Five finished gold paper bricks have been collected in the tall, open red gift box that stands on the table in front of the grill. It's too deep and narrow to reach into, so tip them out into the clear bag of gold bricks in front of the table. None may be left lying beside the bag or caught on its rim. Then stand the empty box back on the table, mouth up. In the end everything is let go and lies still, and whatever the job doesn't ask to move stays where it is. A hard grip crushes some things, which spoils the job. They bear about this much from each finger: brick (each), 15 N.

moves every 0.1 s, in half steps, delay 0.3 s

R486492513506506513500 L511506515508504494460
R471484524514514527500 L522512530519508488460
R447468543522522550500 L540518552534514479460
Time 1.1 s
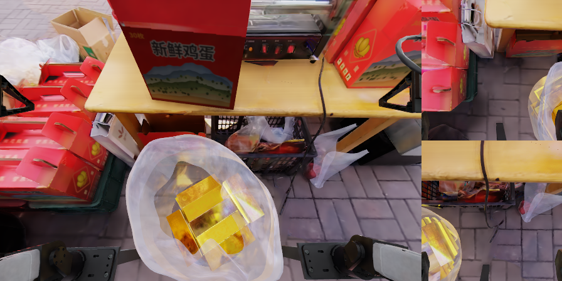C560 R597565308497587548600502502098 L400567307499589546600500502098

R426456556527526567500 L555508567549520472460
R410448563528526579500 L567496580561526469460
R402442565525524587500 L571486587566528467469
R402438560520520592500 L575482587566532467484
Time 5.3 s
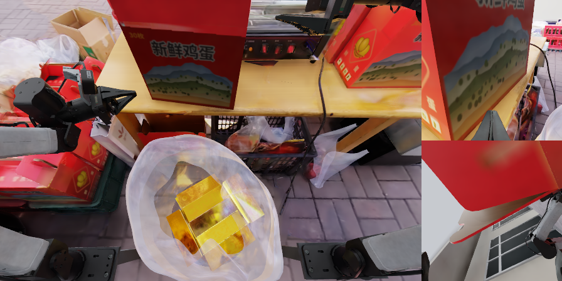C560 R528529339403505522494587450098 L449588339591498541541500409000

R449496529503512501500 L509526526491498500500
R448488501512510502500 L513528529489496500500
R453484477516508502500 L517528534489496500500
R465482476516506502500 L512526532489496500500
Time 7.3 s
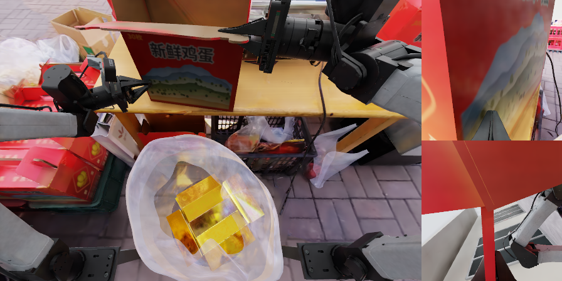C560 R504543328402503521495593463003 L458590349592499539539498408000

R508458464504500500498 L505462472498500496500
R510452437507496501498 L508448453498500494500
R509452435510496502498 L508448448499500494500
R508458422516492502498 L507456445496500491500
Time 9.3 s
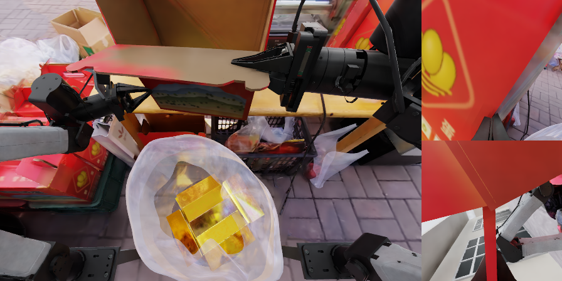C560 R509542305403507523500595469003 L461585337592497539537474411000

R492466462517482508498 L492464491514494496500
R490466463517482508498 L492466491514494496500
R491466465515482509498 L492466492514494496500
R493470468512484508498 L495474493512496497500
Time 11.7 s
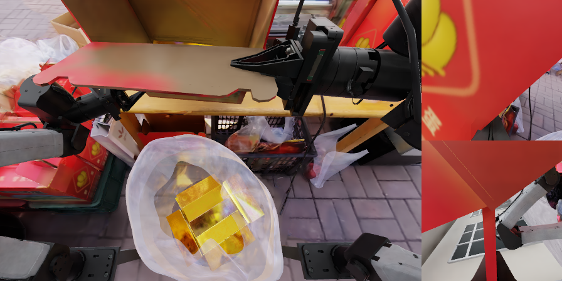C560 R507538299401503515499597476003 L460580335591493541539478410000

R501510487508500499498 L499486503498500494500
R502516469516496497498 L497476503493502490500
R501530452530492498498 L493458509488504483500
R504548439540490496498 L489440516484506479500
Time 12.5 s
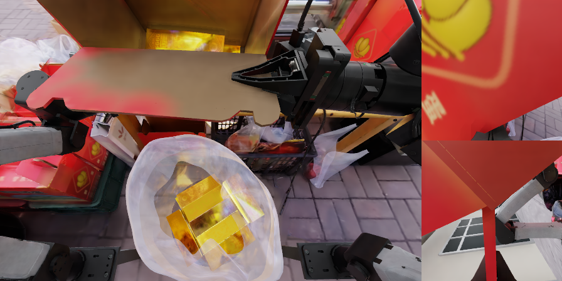C560 R508539293401500512499599489003 L460576336591491539535470411000

R498600529551492493498 L482422560497512484500
R499610544551492491498 L484422555500512485500
R501620556550494489498 L489426550501512487500
R501624563548496490498 L493430544503512486500
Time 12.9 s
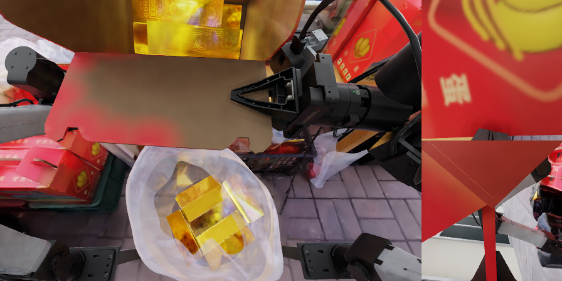C560 R507544291400496509498598518003 L458565346592485535527463411000

R502624569544498490498 L498436540503512488500
R504624575539500490498 L499442538502512490500
R506612563528500488498 L501454528503510492500
R507616562525502487498 L501458517504510494500
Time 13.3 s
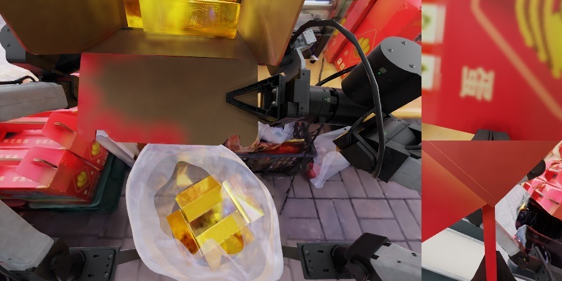C560 R507553299400493505497588547003 L457556356593479531521460411000

R508620564524504490498 L500460511504512494500
R508612558517504488498 L501464506505510496500
R509614551512504488498 L502472495505510496500
R510606544509506490498 L503478486505510496500
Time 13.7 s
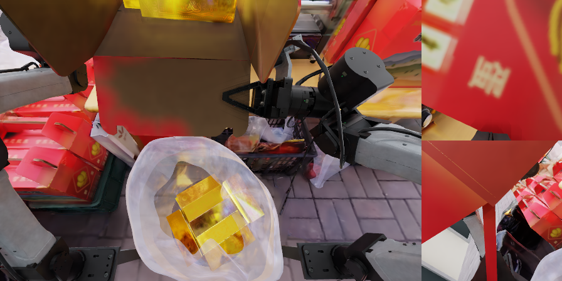C560 R506561308400492502496574567003 L456550362593476528517459410000

R511604541507506491498 L501480482506508498500
R512600538500508491498 L502484484506508498500
R513594536495508489498 L503488486506508498500
R513590534489508490498 L503490486506506498500
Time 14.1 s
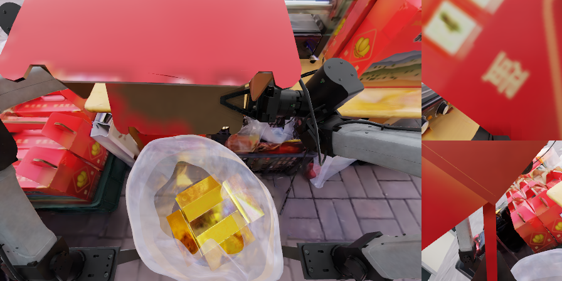C560 R506569313400492500495562578003 L456548363593474525513459410000

R514588533486510489498 L503492488506506498500
R513586536482512488498 L502494490504506498500
R514586537480512489498 L502496490504506498500
R515586539480512489498 L503496492504504498500
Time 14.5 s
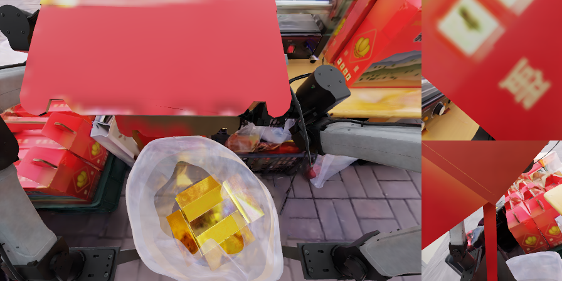C560 R505574314400491497493554584003 L456547362594474524511459410000

R516586541480514489498 L503496492504504500500
R516580537477514488498 L503494492
R515572535476514489498 L502494495
R517568534476514489498
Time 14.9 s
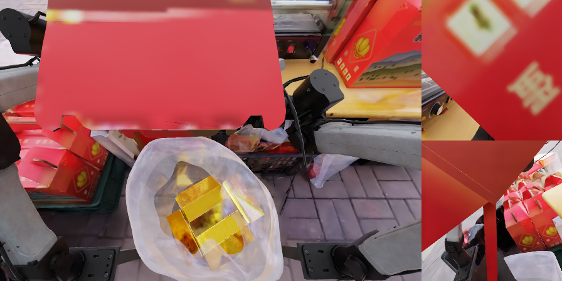C560 R505576315400491496492551586003 L456547362594473522510459409000

R515568535473514488498
R515570535473516488498 L501504502
R516570537473516488498 L501504502
R514566533473514488498 L501504502
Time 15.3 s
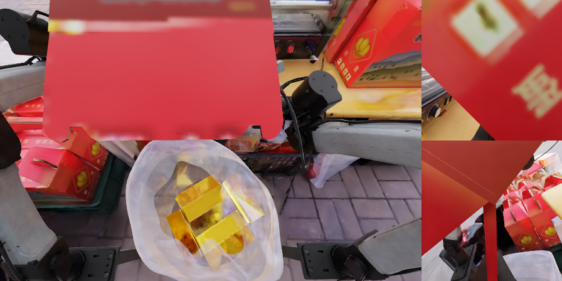C560 R505577315400491495491550586003 L456546361594473521509461408000

R512554528476514491498
R508536518482512493498
R503518512489510496498
R501502506497506499498
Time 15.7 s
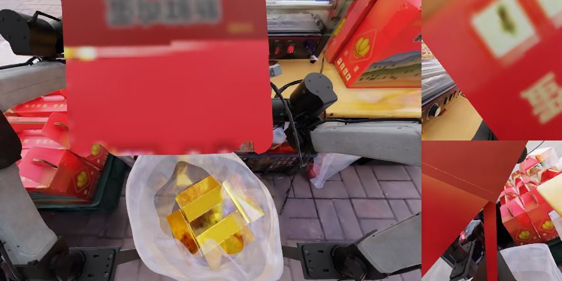C560 R506582317400494497494554584003 L456546361594473520509461408000

R501494502
R500490500
R500490500
R500492500
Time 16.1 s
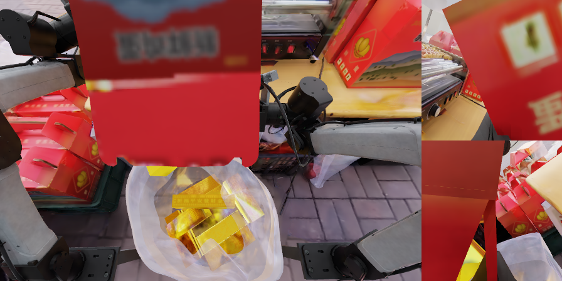C560 R507587319400498501499561580003 L456546361594473520509461408000

R500492500
R500492500
R500492500
R500492500
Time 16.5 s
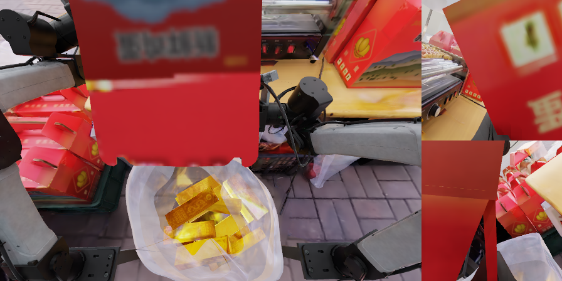C560 R507587319400498501500560580003 L456546361594473520509461408000

R500492500
R500492500
R499494498
R501494497
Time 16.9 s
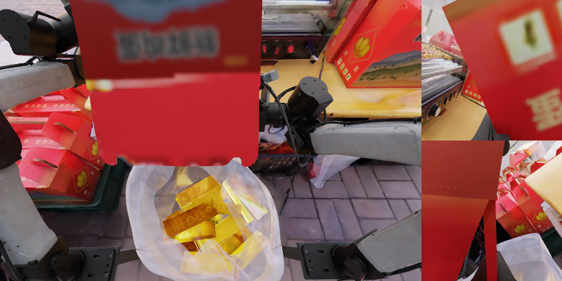C560 R507587319400498502500560580003 L456546361594473520509461408000

R501494497
R500494496
R500494496
R500494496
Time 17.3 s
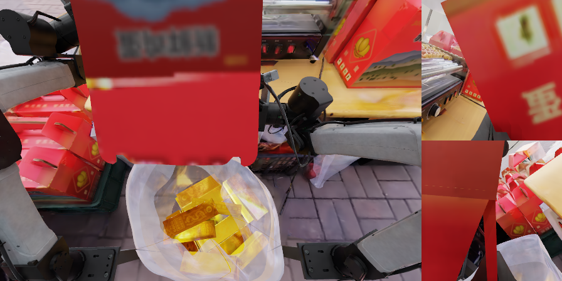C560 R507587319400497502500560580003 L456546361594473520509461408000

R500494496
R498494496
R498496496
R499496498
R498496496
R500474485496498502498 L499494503
R501450471489498500498 L499492507500496500500
R500430461476498500498 L500496509501492502500
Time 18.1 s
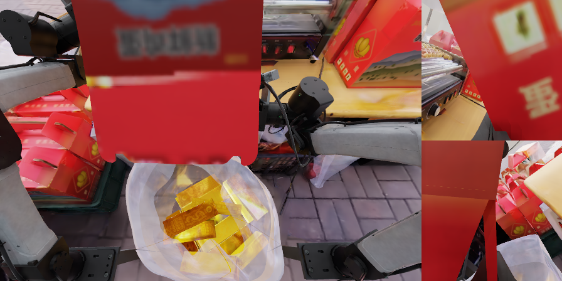C560 R507587320400497503501561580003 L456546361594473520509461409000

R499424457464498498498 L499500513501490502500
R493448464459498496498 L500500509502490504500
R491470460449498494498 L500494489506492504500
R488486453440498491498 L498490470508490503500
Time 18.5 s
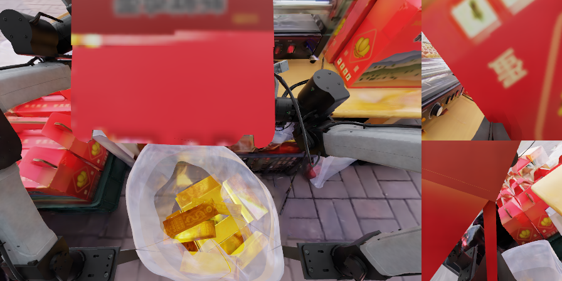C560 R509576316400495503499561579003 L456548362594473522510460409000

R488494453441496491498 L497480462512490503500
R488494442440496491498 L496476450517490504500
R488498438436494488498 L496478445519490503500
R487512449442492488498 L495480454517490504500
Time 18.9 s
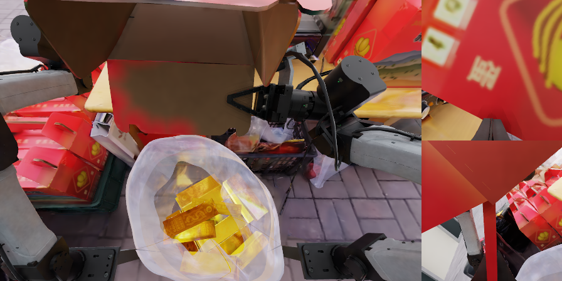C560 R509563309400493505498572570003 L456555362594477527514454413000

R488506453438492488498 L496490456518488505500
R488500453433492487498 L495498454516486506500
R487488449427492488498 L495514443515484509500
R487472451425492489498 L499516437517482510500
